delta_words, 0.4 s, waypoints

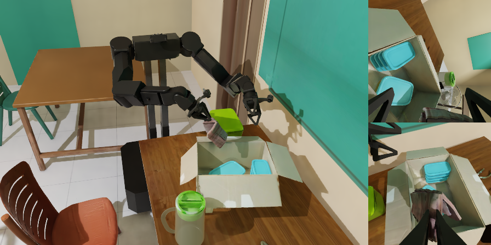R 111 733 1103, 77 62 -18, -22 -2 -98, 9. L 334 772 1165, 4 42 -91, -35 -85 -40, 99. Camera 1105, 0 57 83, 100 0 0

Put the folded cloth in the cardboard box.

R left 4 down 145 tipaway 1 close 9 L open 1
